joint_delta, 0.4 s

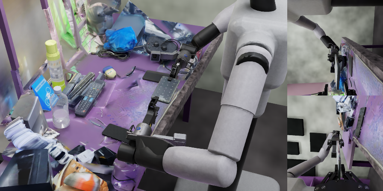R joints 25 61 -68 -91 108 36 50, 296 -66 128, 4 100 -1, 7 -1 -100, 7. L joints -8 51 37 -82 94 -60 58, 299 108 134, 1 -100 0, 0 0 -100, 42. Camera 27 1017 930, 26 -74 -62, -94 -34 0

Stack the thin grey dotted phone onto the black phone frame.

R496481529517517564482493 L496501506502495503499499
